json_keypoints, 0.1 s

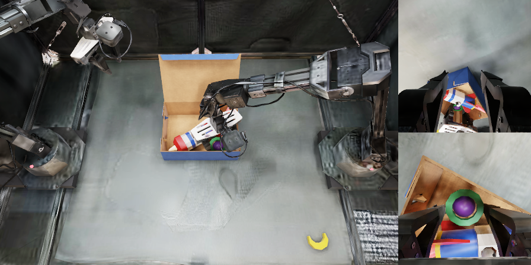R 45 -54 39, -22 -11 -97, -47 88 1, 55. L 226 254 202, -14 -31 -94, 90 -43 0, 42. Camera -295 -15 828, 43 2 -90, 1 -100 -2
{"right": {"points": [72.1, -40.8, 155.7, 63.1, -86.8, 39.0, 27.5, -20.5, 39.9]}, "left": {"points": [242.9, 291.3, 315.3, 254.0, 241.2, 202.5, 198.0, 267.7, 202.2]}}

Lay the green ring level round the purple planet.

{"right": {"points": [71.8, -44.2, 152.0, 59.5, -85.2, 35.7, 29.8, -30.9, 36.2]}, "left": {"points": [242.9, 291.3, 315.2, 253.7, 241.4, 202.3, 198.2, 267.7, 202.1]}}
